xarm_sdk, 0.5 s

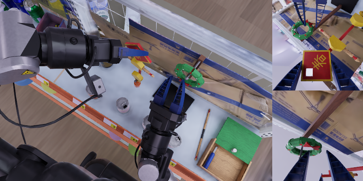R 436 7 273, 89 18 42, 11 80 -59, 41. L 421 137 364, 63 -60 -49, 11 70 -71, 65. Camera 201 4 843, 25 15 -96, 52 -85 0
right.set_servo_cartesian([436.4, 6.6, 272.9, -54.4, 43.9, -52.1])
right.set_gripper_position(339)
left.set_servo_cartesian([420.7, 136.5, 363.8, -124.8, 30.2, -152.9])
left.set_gripper_position(539)

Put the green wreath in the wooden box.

right.set_servo_cartesian([459.3, 13.6, 285.1, -53.9, 43.7, -51.3])
right.set_gripper_position(326)
left.set_servo_cartesian([420.7, 136.6, 364.0, -124.8, 30.3, -152.9])
left.set_gripper_position(201)
